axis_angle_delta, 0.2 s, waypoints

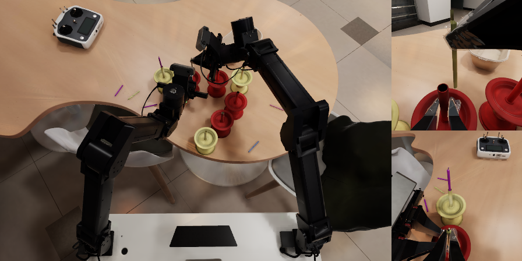R 531 17 172, 16 88 -45, 98 -20 -4, 3. L 526 40 96, 92 -28 -26, -29 -96 0, 10. Camera -43 12 902, 41 1 -91, -1 -100 -1

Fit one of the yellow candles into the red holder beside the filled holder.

right position: -0.1 0.4 0.8; rotation: 0.51 -0.71 0.49 3.1; gripper: 0.0
left position: 0.0 0.0 0.0; gripper: 0.0
